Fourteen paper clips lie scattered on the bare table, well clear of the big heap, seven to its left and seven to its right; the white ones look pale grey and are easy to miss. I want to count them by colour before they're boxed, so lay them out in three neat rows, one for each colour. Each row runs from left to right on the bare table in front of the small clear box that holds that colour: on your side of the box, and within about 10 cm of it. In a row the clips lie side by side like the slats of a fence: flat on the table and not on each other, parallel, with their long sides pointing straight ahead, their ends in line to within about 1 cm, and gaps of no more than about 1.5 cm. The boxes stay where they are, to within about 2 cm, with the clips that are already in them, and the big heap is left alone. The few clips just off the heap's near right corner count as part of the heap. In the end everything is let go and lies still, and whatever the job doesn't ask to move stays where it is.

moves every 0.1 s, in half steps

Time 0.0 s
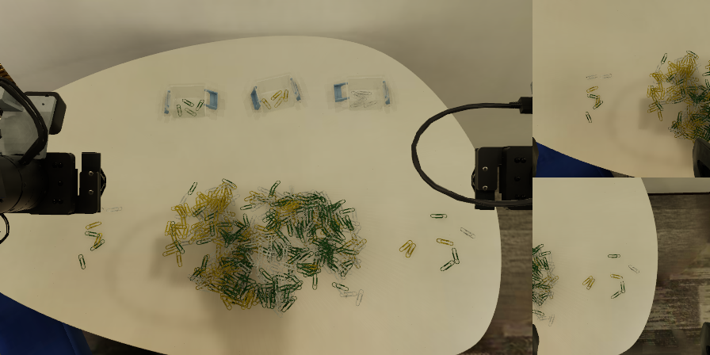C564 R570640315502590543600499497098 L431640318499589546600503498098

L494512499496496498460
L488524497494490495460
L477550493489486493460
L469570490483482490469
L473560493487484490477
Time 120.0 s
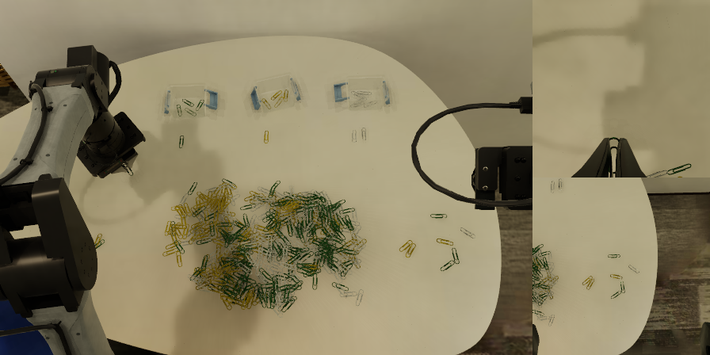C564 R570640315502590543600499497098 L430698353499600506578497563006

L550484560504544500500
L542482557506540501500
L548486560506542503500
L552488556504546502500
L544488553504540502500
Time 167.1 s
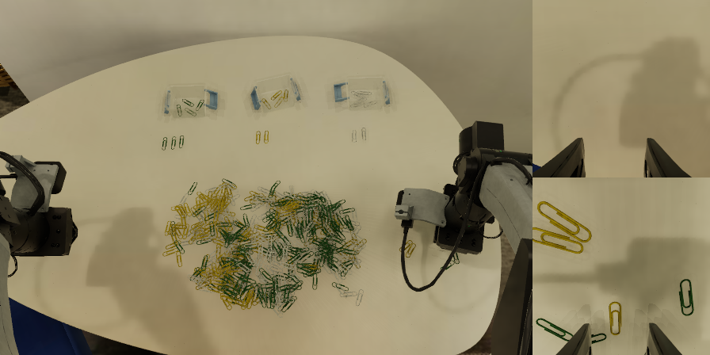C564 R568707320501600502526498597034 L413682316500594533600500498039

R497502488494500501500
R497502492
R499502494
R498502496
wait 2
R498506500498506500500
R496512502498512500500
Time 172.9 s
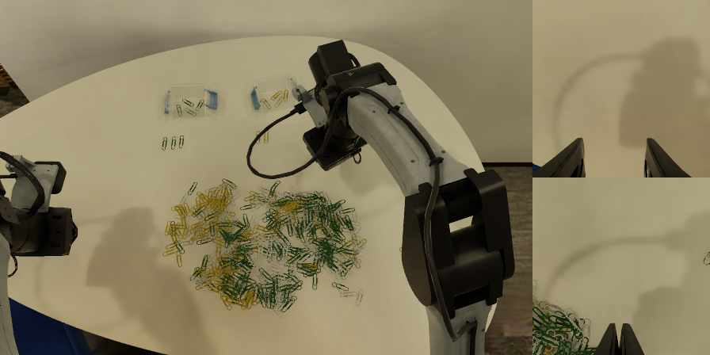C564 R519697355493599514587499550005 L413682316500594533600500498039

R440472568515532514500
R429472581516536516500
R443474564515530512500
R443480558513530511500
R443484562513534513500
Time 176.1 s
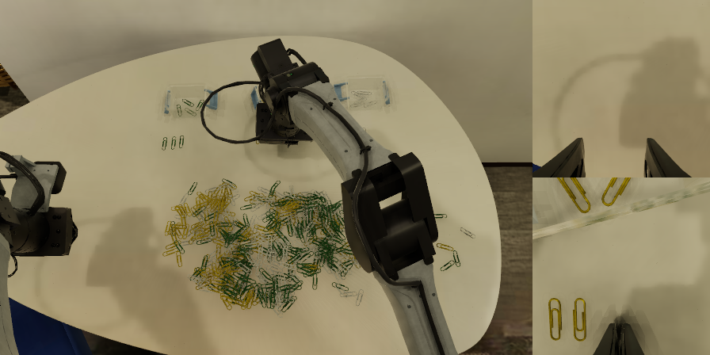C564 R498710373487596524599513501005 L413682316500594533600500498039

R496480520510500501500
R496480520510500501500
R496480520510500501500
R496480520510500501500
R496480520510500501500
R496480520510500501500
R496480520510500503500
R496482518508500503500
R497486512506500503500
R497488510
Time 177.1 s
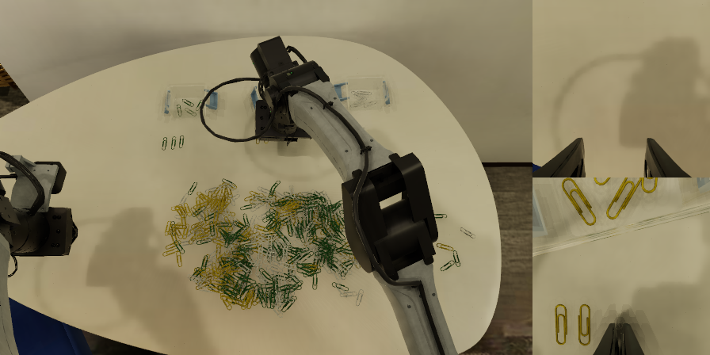C564 R497709374487596526599513501005 L413682316500594533600500498039

R499490508
R499490508
R499490508
R502478504504492498523
R504468502503484494523
R524446485501472490513
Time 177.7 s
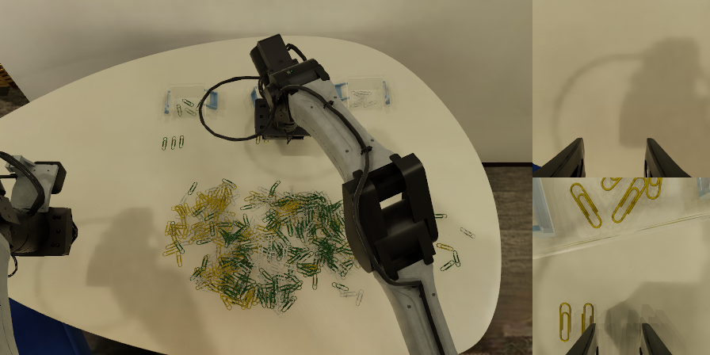C564 R497706375487595527599512505027 L413682316500594533600500498039

R544432467500464486500
R569446441494462483500
R580442432496464485500
R586442437499466488500
R561450460503474494500
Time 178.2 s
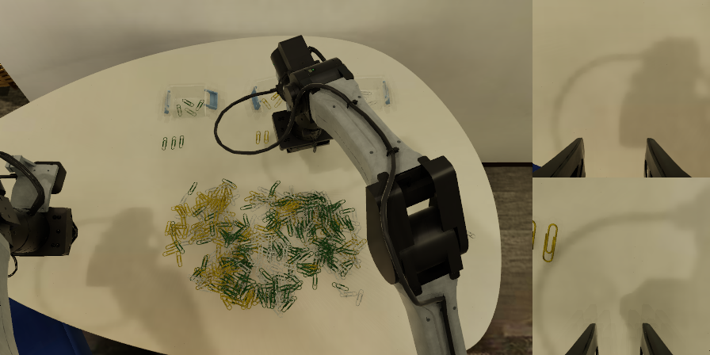C564 R508701364491598520597503525027 L413682316500594533600500498039

R554462464503474494500
R555472458501472494500
R569478443499470494500
R557472460502476496500
R554466464504476498500
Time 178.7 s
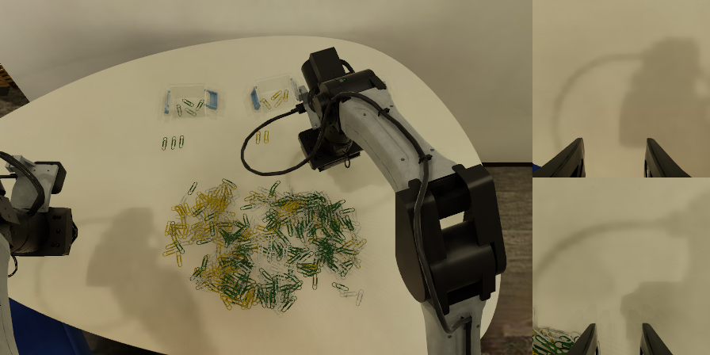C564 R519701355495599515593499537027 L413682316500594533600500498039

R555468460504472498500
R565474445498468496500
R551476457500476498500
R551476457500474498500
R554480448498472498500
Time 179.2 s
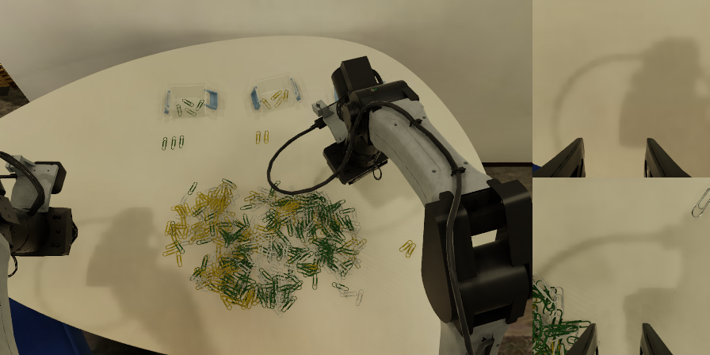C564 R530699347496599513586496552027 L413682316500594533600500498039

R566482435496468498500
R554478452498476500500
R551478453498474500500
R550482445496472500500
R562486428492468497500
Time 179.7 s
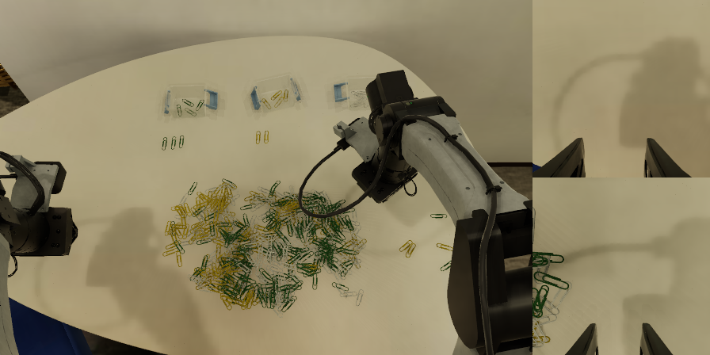C564 R541699339498599510577495564027 L413682316500594533600500498039

R550484445494476499500
R550484445494474499500
R553488438492470499500
R563492421488468499500
R550488435492474499500
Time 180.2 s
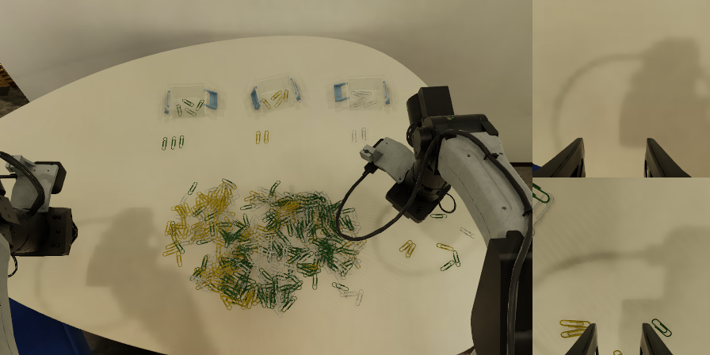C564 R553698330500600507567495574027 L413682316500594533600500498039

R547492437492472499500
R550502433490468499500
R561508422488466499500
R558522430488462497500
R543528442490458497500
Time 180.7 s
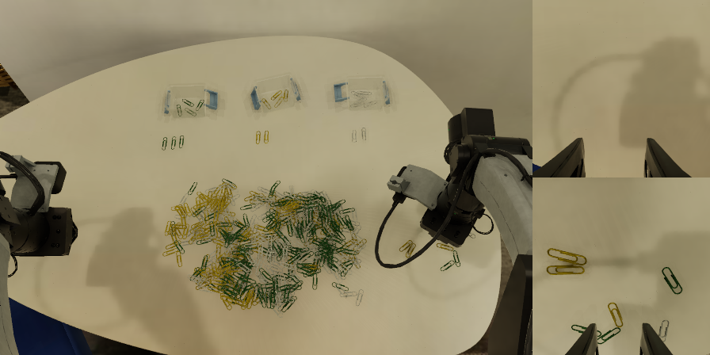C564 R564701320501600501554499584027 L413682316500594533600500498039

R525526458492462499500
R513526473496462502500
R506526485500464502500
R502522484498472502500
R500522484498478502500
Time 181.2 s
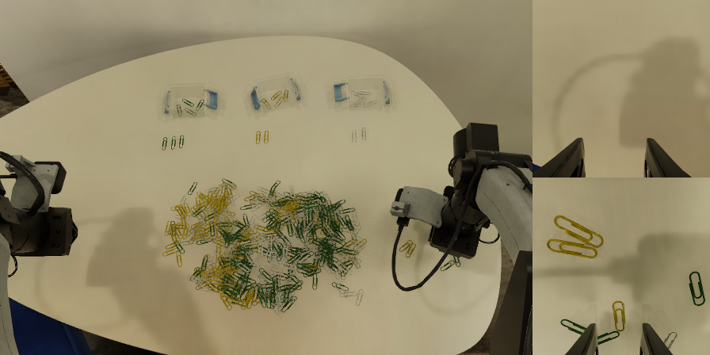C564 R566705318502600501535498593027 L413682316500594533600500498039

R500522484496484502500
R500522482494490503500
R500522480494494503500
R498524480494496503500
R498524478494498503500
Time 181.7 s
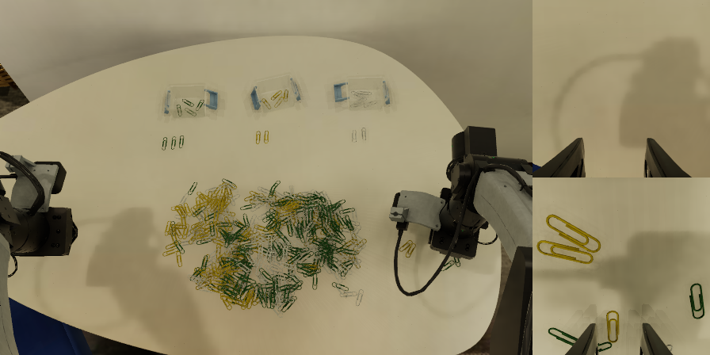C564 R566708318502600502530497595027 L413682316500594533600500498039

R498524478492498503500
R498522478492500503500
R498520478492500503500
R498516478492500503500
R498512478492500503500
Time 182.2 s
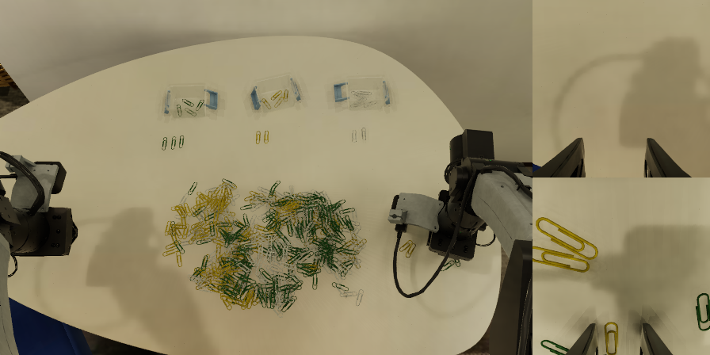C564 R566710319503600502530497595027 L413682316500594533600500498039

R499510476491500505500
R497510475491500505500
R497510475491500505500
R497510475491500505500
R497510475491500505500
R497508475491500505500
R497508473491500505500
R497508473491500505500
R497508473491500505500
R497508473491500505500
R497508473491500505500
R496506477494500503500
R496506479494500503500
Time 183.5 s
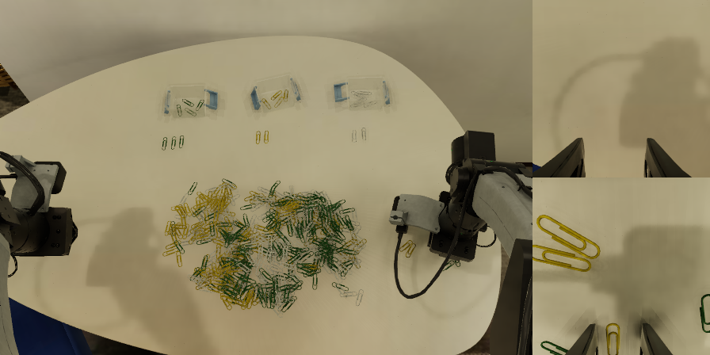C564 R566711318502600502530497596027 L413682316500594533600500498039

R496506479494500503500
R496506479494500503500
R496506479494500501500
R496506479492500501500
R496506479492500501500
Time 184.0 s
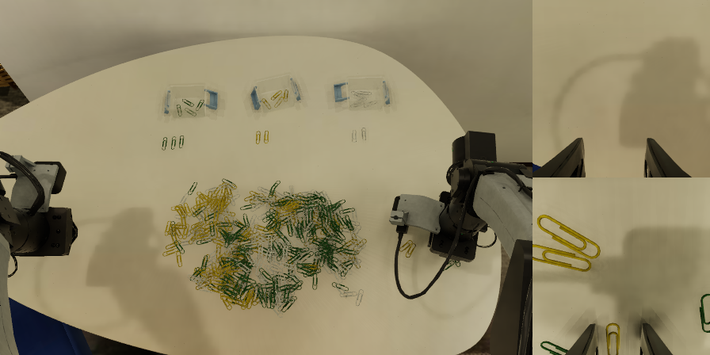C564 R566711318501600503529497596027 L413682316500594533600500498039

R498506486494500501480
R497506490496500500480
R500506496498500500489
R500506500
R500506500
R500506500
R500506500
R500506500
R500506500
R500506500
R501488506506500499500
R501472510512500499500
R502456516518500498500
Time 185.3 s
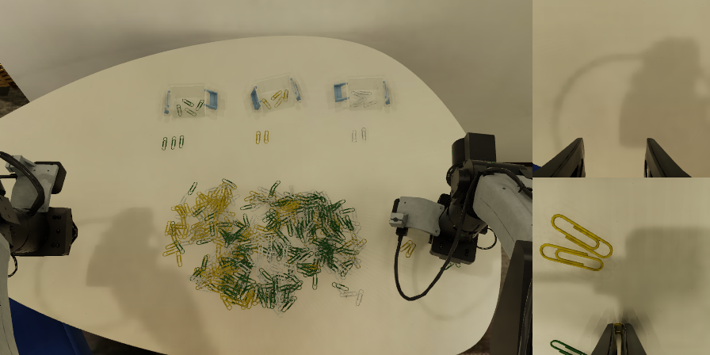C564 R566710317501600501529498596006 L413682316500594533600500498039

R502440520525500497500
R502438520521500496500
R502444514514500498500
R501462508508500499500
R501468508
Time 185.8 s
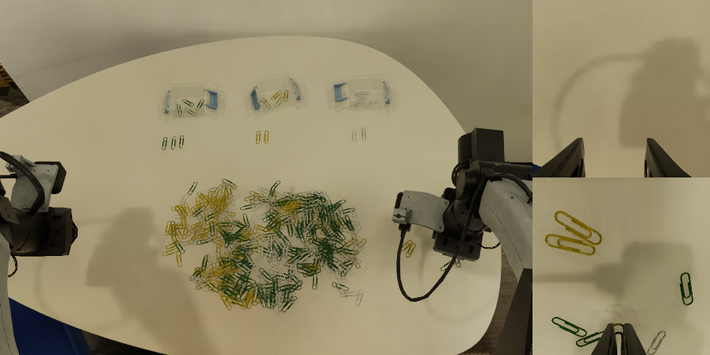C564 R566704318502600508529492595006 L413682316500594533600500498039

R501468510508500499500
R503468512508500499500
R503470512508500499500
R502470514508500499500
R502470514508500499500
R502470514508500499500
R502472514508500499500
R502472514508500499500
R502472516508500499500
R502472516508500499500
R502472516508500499500
R502472514508500499500
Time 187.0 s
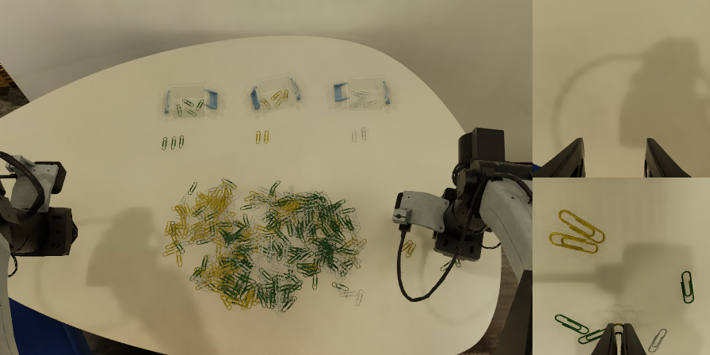C564 R566704318502600508529492595006 L413682316500594533600500498039

R502472514508500499500
R503476512508500499500
R501480508506500499500
R501480508506500499500
R501480508506500499500
R501480508506500499500
R501480508506500499500
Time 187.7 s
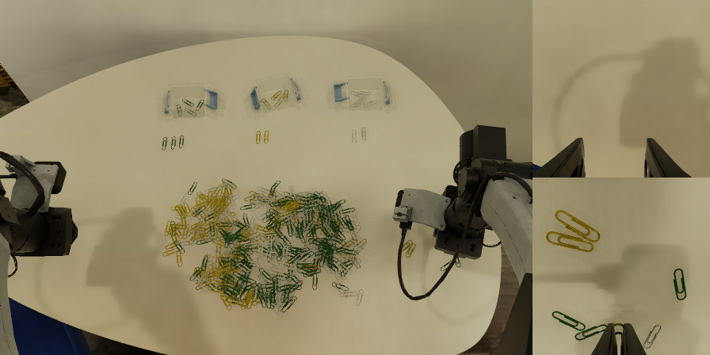C564 R566702319502600509529490595006 L413682316500594533600500498039

R501482508
R501490506
hold
hold
hold
R498490502500510502500
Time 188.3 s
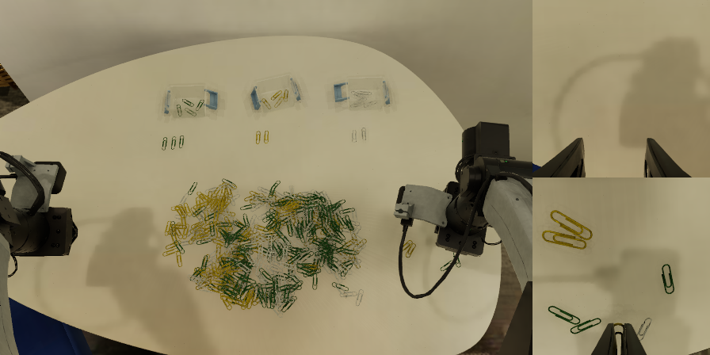C564 R566700320502599512529488595006 L413682316500594533600500498039

R493478505502518504500
R473462523503532506500
R452452537505542511500
R432462547505544513500
R424484548502544514500
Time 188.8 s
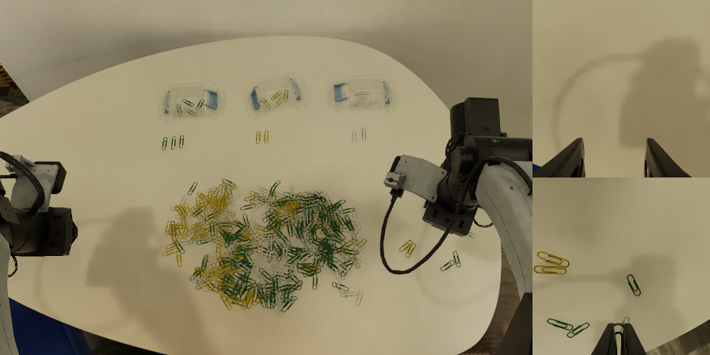C564 R560691327502598518544483588006 L413682316500594533600500498039

R423506544496544516500
R424520546494544515500
R424518552496542516500
R423516556500542516500
R445516540499532512500
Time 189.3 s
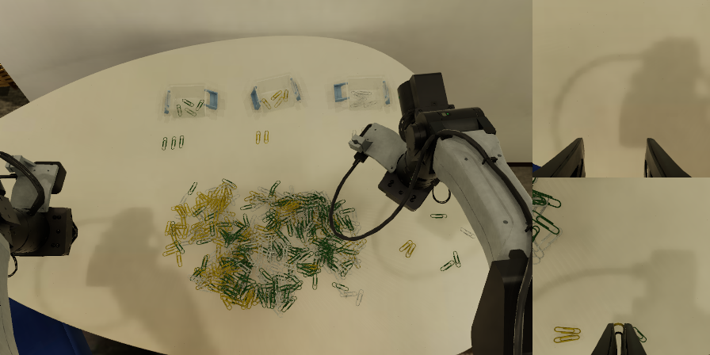C564 R546691337499598519562486577006 L413682316500594533600500498039

R443516540499532512500
R438516547500534514500
R425516558500536514500
R443518542499528512500
R443520544499530512500
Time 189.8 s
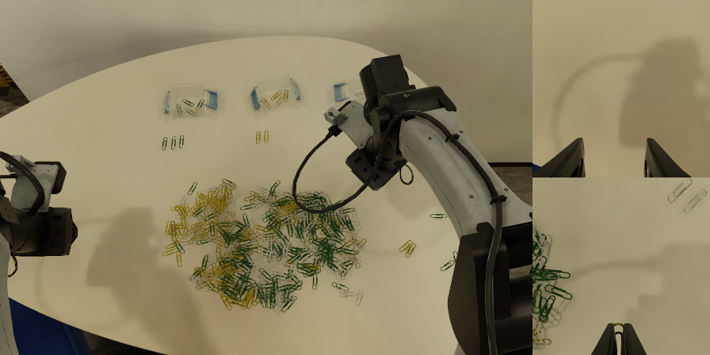C564 R536690345497598520575489566006 L413682316500594533600500498039

R441520546498532514500
R423520558500534514500
R439522540499526512500
R441522538499528512500
R441522544497530512500
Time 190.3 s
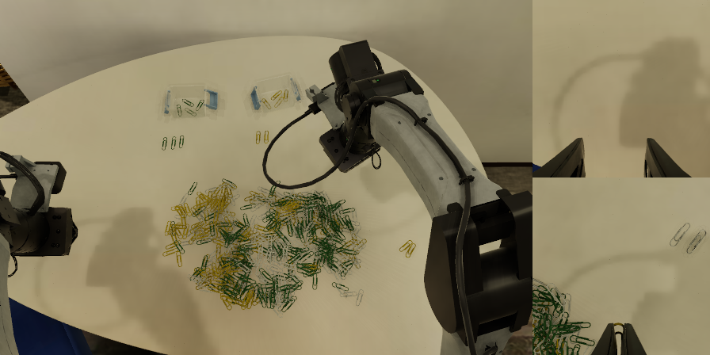C564 R525690353494597523584493553006 L413682316500594533600500498039

R425520558498534514500
R441524542499526512500
R444528534497528512500
R443528538495530511500
R425524558498534514500
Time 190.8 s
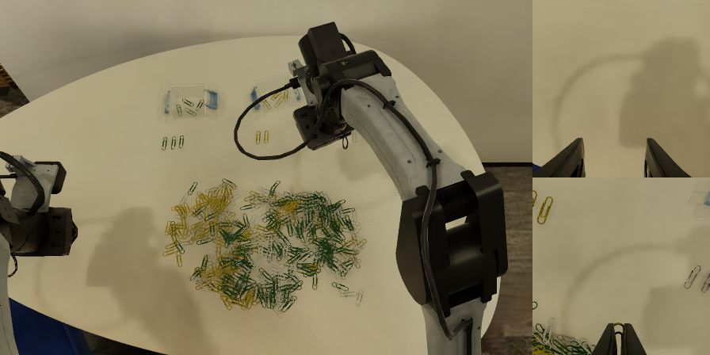C564 R514690364491596527592498539006 L413682316500594533600500498039

R439528540497524510500
R442538532495526511500
R446542536493530511500
R436544551494534513500
R437560543494538515500
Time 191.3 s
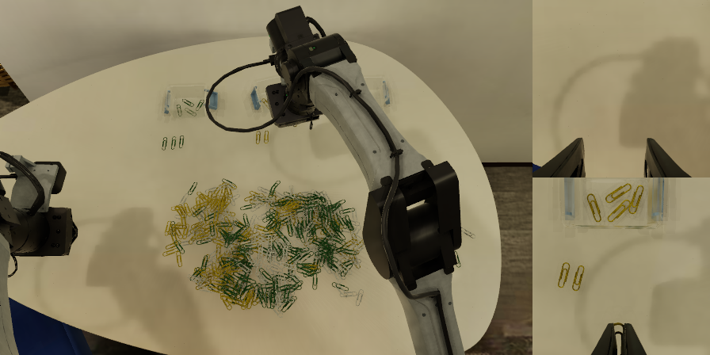C564 R503691374488594530597505524006 L413682316500594533600500498039

R451572523490538513500
R466570512489536511500
R477564511493532511500
R485558510495526509500
R487552507497520508500
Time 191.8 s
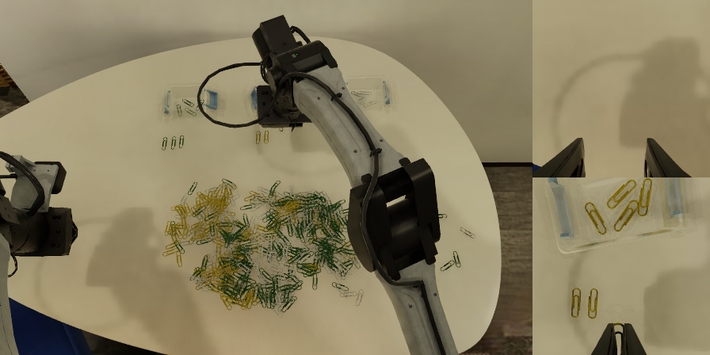C564 R499698375488595528599511506006 L413682316500594533600500498039

R487550509499512506500
R487546509502508504500
R487542509502504502500
R487538509
R487536511
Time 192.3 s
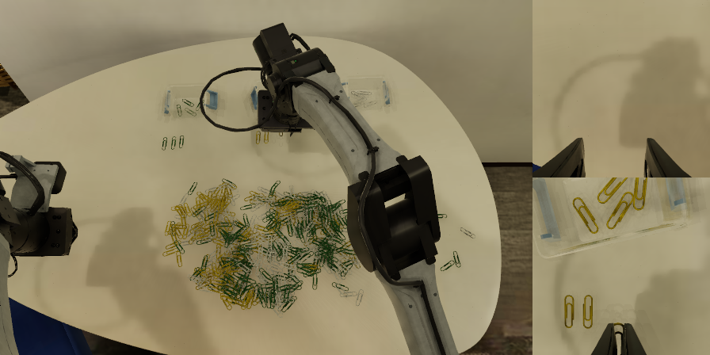C564 R499702375488595528599512503006 L413682316500594533600500498039

R487538509
R487542505
R489538505
R490536503
R489532505
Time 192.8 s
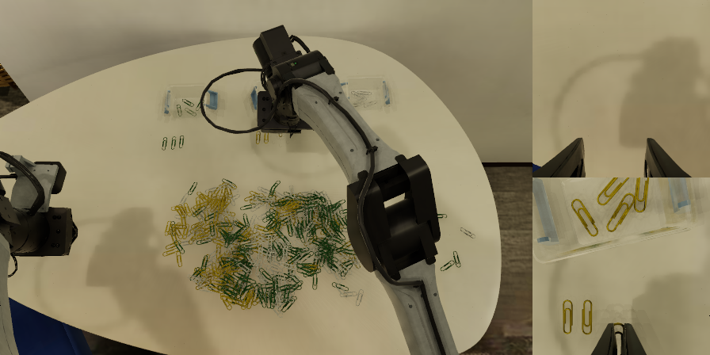C564 R498703375488595528599512503006 L413682316500594533600500498039

R490532503
R490530503
R490530503
R490530503
R489528505
R490526503
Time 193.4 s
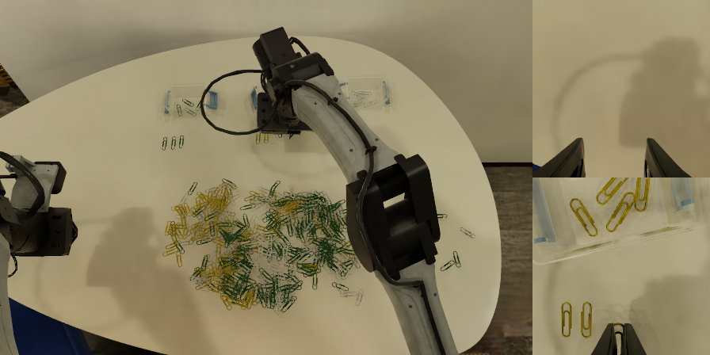C564 R498704376488595528599512502006 L413682316500594533600500498039

R490524503
R490524503
R492524501
R492524501
R492524501
R492524501
R492524501
R492524501
R492524501
R492524501
R492524501
R494524501
R496524500
R500520498
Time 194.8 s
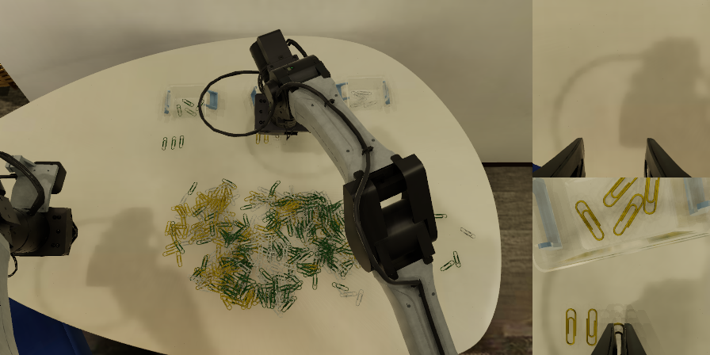C564 R497706376487595529599513502006 L413682316500594533600500498039

R500512498
R502510498
R502508498
R500508498
R500506500
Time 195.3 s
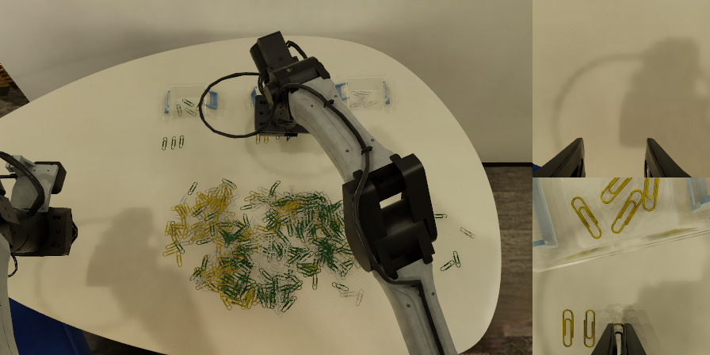C564 R497707376487595529599513502006 L413682316500594533600500498039

R500504500
R496508498
R493512493
R489514493
R491512493
R494504499
R500502502
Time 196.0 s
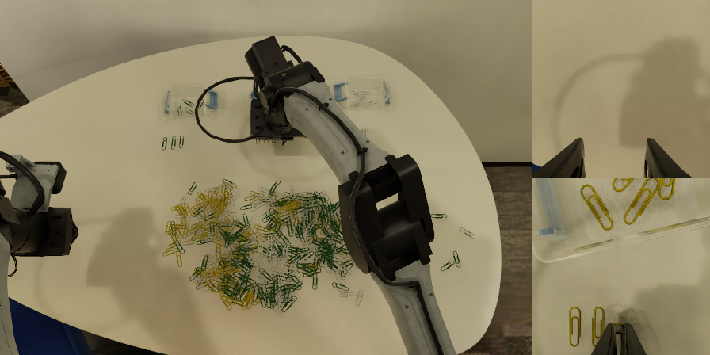C564 R495708375487595528599513502006 L413682316500594533600500498039

R504502500
R504502500
R504502500
R504502500
R504502500
R504502500
R504502500
R504500500
hold
R504500500
R504500500
R504500500
hold
R504500500
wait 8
R502502500500502502506
R502504500500502502506
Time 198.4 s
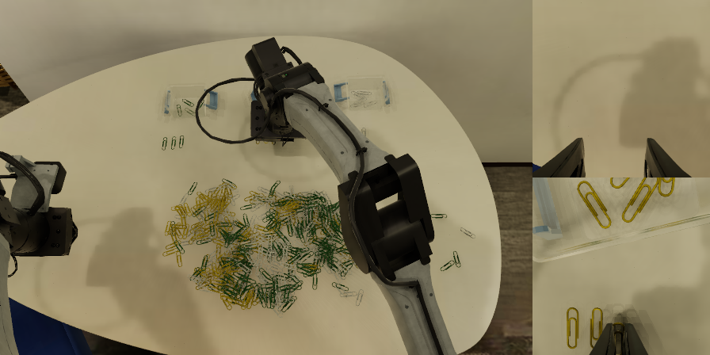C564 R495709374487595527599513502010 L413682316500594533600500498039

R500504500
R498498504
R498478504
R498458502
R509440495498508504500
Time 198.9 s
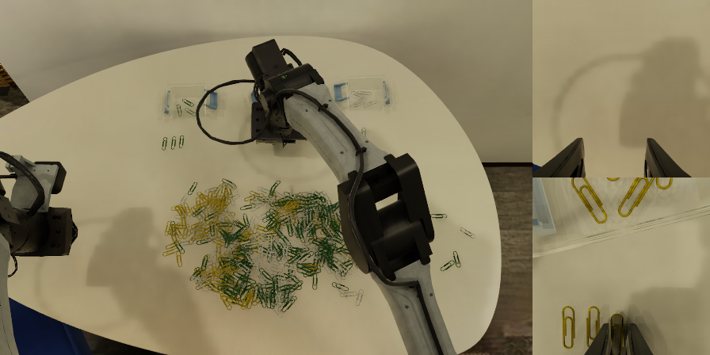C564 R495709374487595527599513501012 L413682316500594533600500498039

R519424490495516506500
R541428474491528507522
R565430461487536509522
R563432463491534509512
R565436461493536509500
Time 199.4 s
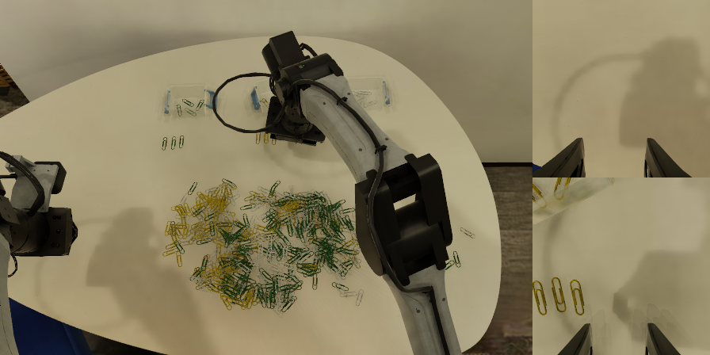C564 R505703369491597522598513483033 L413682316500594533600500498039

R563450459493536509500
R555462460493532509500
R558464464495534509500
R562462467497536512500
R554462470499532510500
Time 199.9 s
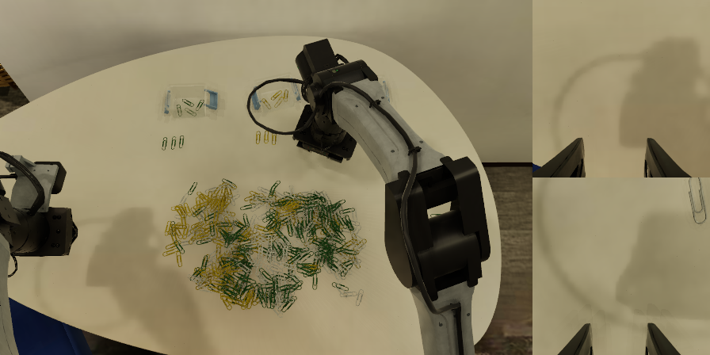C564 R518702359494599514591511461033 L413682316500594533600500498039

R558460470499536510500
R560462468499536510500
R554466468499532508500
R560466466497534506500
R562466465497536506500
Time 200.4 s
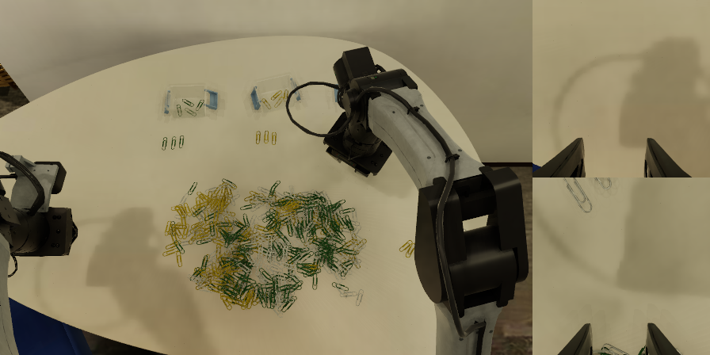C564 R530701352494599511580511442033 L413682316500594533600500498039

R556468468497534506500
R561470462495536506500
R563472459495536506500
R557474458496532504500
R561472459496534504500
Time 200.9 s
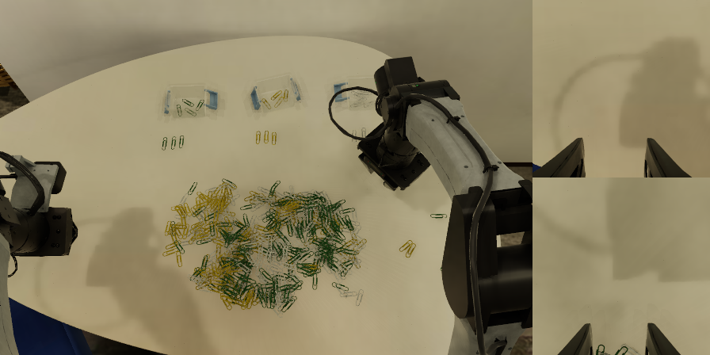C564 R543700345496600507565509424033 L413682316500594533600500498039

R563472457494536501500
R557474456494532501500
R562478451492534501500
R566480447492536499500
R560482450492534499500
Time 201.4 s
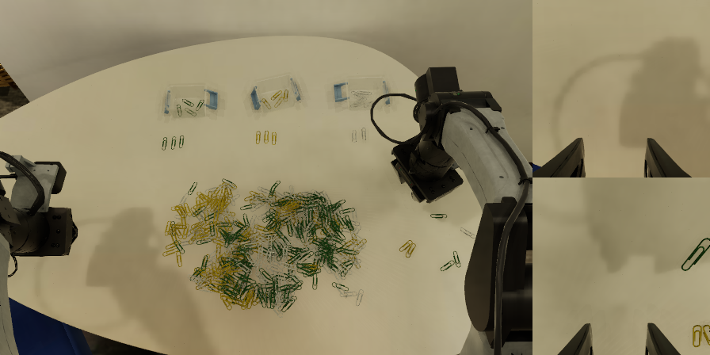C564 R556699338496600504546505411033 L413682316500594533600500498039

R562490449490536497500
R562498449490538497500
R551500455492532497500
R540508464494536495500
R529512477496540496500
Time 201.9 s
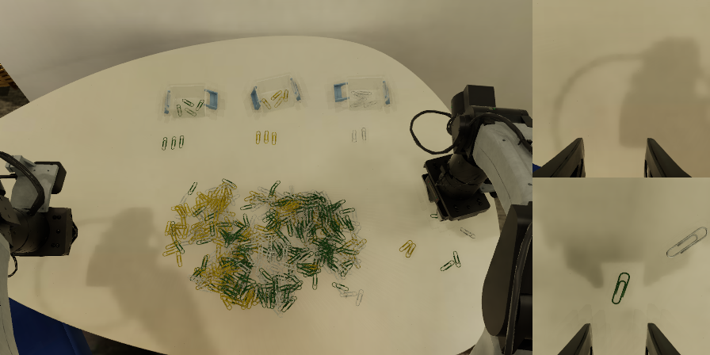C564 R566703331498600498525498403033 L413682316500594533600500498039

R520506486498532496500
R513508493500534496500
R510512497502536496500
R507512495500530498500
R507512495500524498500
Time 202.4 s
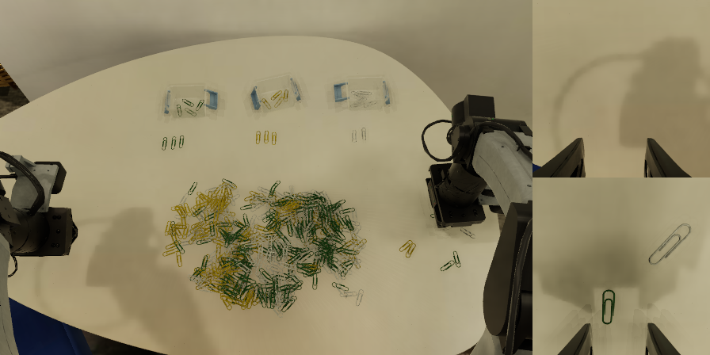C564 R567707330498600498506499400033 L413682316500594533600500498039

R506512499500518498500
R507512495498512498500
R507514495496508498500
R507516493
R505518491
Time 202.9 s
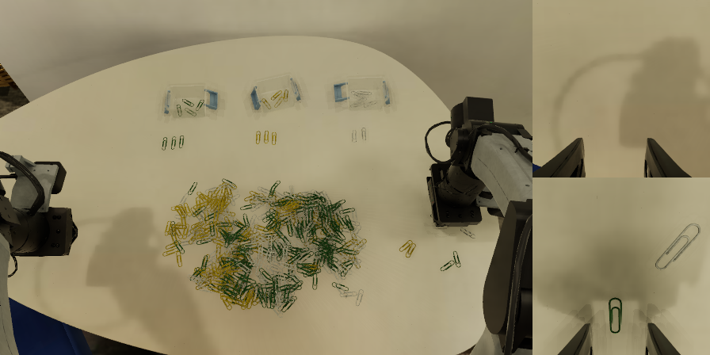C564 R567709330498600500500500400033 L413682316500594533600500498039

R505520489
R505516491
R505516491
R505512491
R505508489
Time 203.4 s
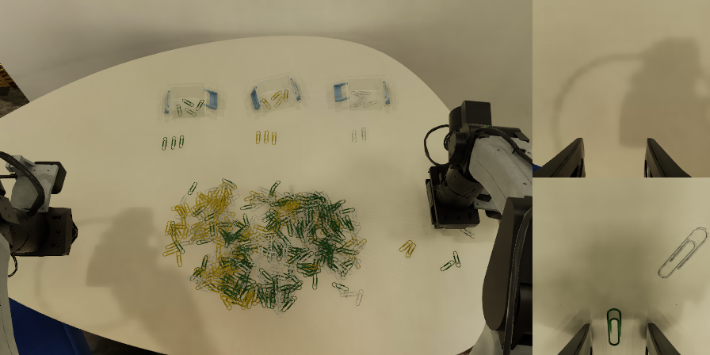C564 R567711330498600500499500400033 L413682316500594533600500498039

R505506489
R505506489
R505506489
R505506489
R505506489
R505506489
R503506492496500500474
R503506494498500500474
R502506496498500500486
